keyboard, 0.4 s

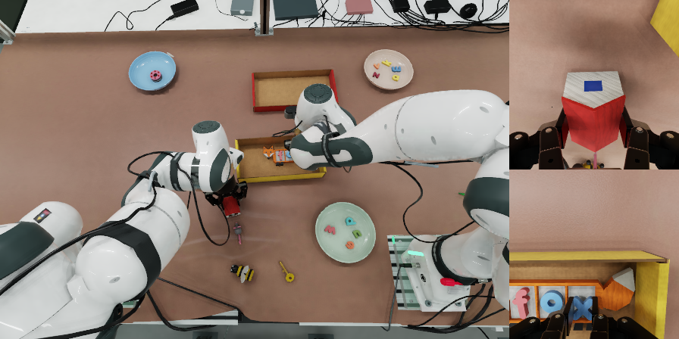R 151 905 380, 1 100 -1, 100 -1 5, 23. L -102 903 184, 9 93 -36, 97 0 25, 52. Camera 938, -2 94 33, 100 2 0

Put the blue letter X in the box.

R> f1 z14 L> x40
